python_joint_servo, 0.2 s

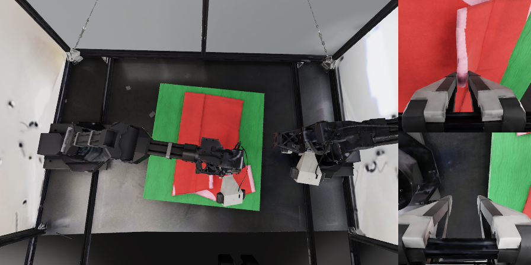R joints 4 -36 38 -1 87 -79, -16 -285 208, 0 0 -100, 10 99 0, 32. L joints -8 46 -54 -1 113 73, -76 -34 159, 2 26 -97, -15 96 25, 12. Camera -148 14 962, 23 0 -97, 3 -100 1
right.servo_j([0.075, -0.622, 0.656, -0.012, 1.524, -1.371])
right.gripper.move(0.032)
left.servo_j([-0.147, 0.807, -0.945, -0.019, 1.974, 1.273])
left.gripper.move(0.012)

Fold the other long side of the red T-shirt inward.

right.gripper.move(0.033)
left.servo_j([-0.150, 0.732, -0.695, -0.003, 1.683, 1.274])
left.gripper.move(0.005)
